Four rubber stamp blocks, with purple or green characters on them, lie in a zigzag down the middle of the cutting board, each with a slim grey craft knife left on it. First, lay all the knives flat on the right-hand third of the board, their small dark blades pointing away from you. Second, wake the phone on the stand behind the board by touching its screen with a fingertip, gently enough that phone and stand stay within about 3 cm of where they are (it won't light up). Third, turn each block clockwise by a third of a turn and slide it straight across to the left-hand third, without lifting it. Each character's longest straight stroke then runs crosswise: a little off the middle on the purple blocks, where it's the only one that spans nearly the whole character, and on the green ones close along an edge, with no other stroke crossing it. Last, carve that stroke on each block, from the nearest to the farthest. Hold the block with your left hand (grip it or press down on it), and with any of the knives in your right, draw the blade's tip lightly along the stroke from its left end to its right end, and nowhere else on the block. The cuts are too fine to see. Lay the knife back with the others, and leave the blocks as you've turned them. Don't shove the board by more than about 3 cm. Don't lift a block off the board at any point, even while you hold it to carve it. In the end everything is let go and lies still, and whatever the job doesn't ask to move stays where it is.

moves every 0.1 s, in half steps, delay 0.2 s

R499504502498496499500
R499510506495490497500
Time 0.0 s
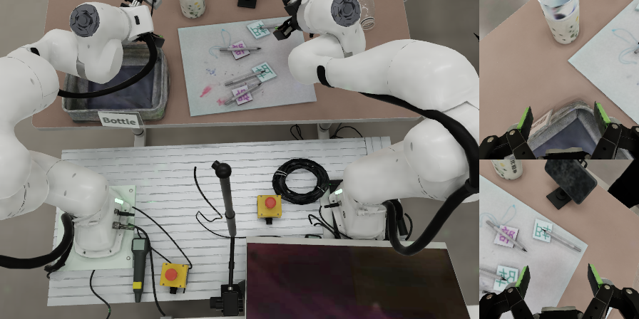C573 R538754438475581554574481564088e599657311 L436758431517584552586514450088e390656301

R497518514489480495491
R495524520487472491491
R493528523485468490487
R493528523485468490494
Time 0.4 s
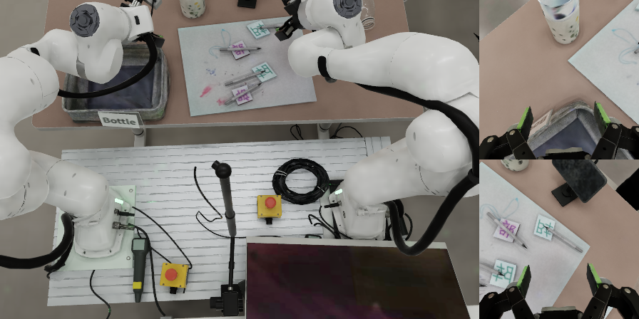C573 R538757439473584547566481573082e600657316 L436758431517584552586514450088e390656301

R495528524484468488488
R496528522485468486493
R496528522487470487488
R495528524488470488493
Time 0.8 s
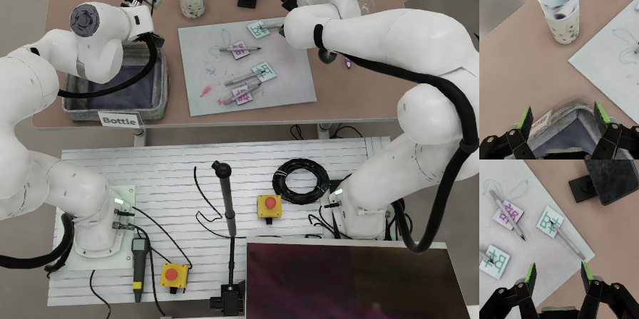C573 R537764443472591530545485588067e597657327 L436758431517584552586514450088e390656301

R495528524489470486488
R493528523487470485493
R496526522488470483488
R499526524491470482493
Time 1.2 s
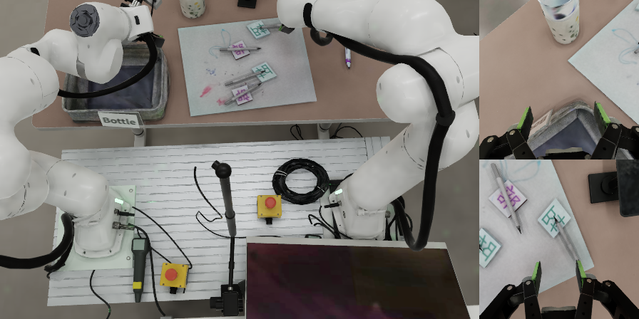C573 R537770447477596515522490597053e590659337 L436758431517584552586514450088e390656301

R499522524493470483488
R498520521493474483493
R498512517495482488493
R498508513498486490491
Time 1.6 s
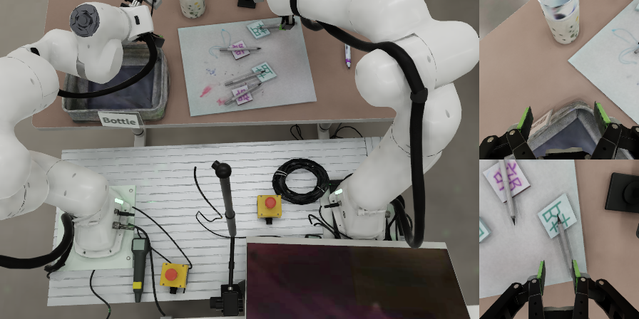C573 R536776452487599505498495600041e583663346 L436758431517584552586514450088e390656301

R502508510497486492493
R499508511498486490495
R498510513497488492500
R498506508498492495500
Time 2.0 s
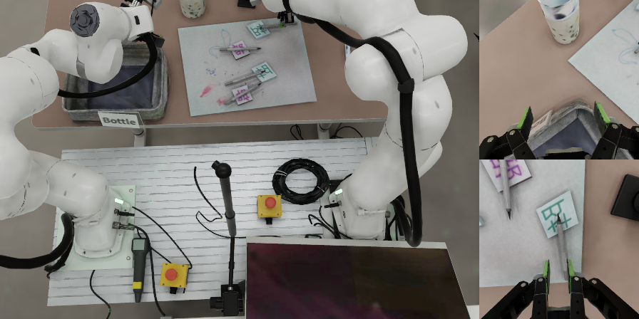C573 R536779455495600501485498599029e579665351 L436758431517584552586514450088e390656301

R501504507498492495500
R500504509499490493500
R499504506500494496500
hold
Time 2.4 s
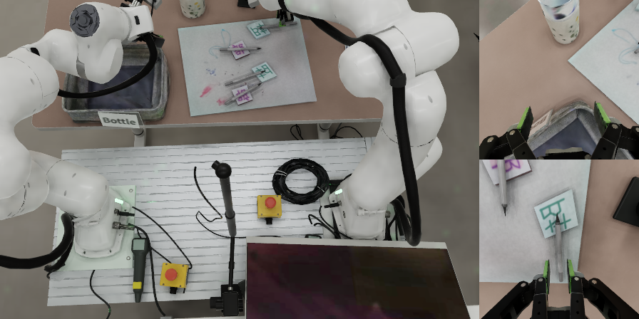C573 R536780456499600500479500598029e577667353 L436758431517584552586514450088e390656301

hold
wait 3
R499504497
R499512497500502500500
R498510499
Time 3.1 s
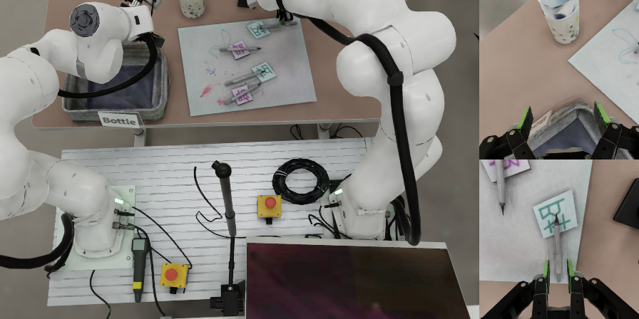C573 R536780456500600500478500597029e576668354 L436758431517584552586514450088e390656301

R497510501
R497512501
R497514501
R497514501
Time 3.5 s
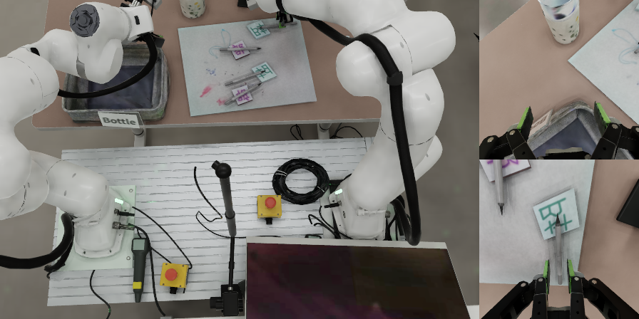C573 R536782456500600500478500598029e576668354 L436758431517584552586514450088e390656301

R496512500
R497510501
R496510503
R497508501
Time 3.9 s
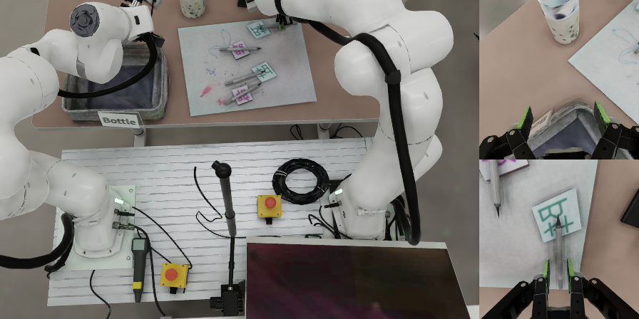C573 R536785456501600500478500598029e576668355 L436758431517584552586514450088e390656301

R497510501
R497510501
R496510503
R496510503
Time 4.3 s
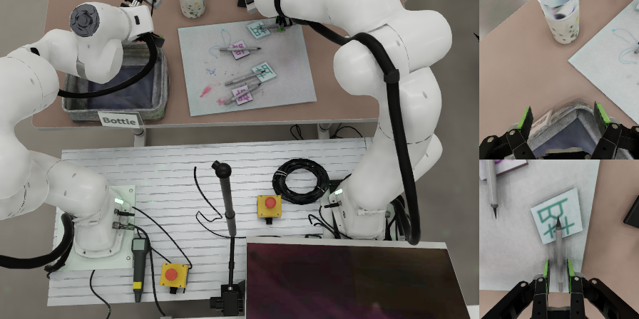C573 R536786456501600500478500598029e575669356 L436758431517584552586514450088e390656301

R497512501
R500500500
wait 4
R498498499500500500471
R498496499500500500471
R500496500500500500474
